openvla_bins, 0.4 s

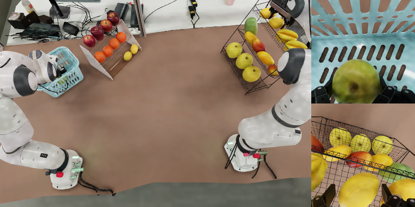R 688 -461 1023, 8 32 94, -56 -77 31, 84. L -689 -177 1303, -11 25 96, 77 -59 24, 79. Camera 1158, -2 -40 -92

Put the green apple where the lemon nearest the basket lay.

127 120 105 128 128 128 238 128 120 111 128 128 128 112
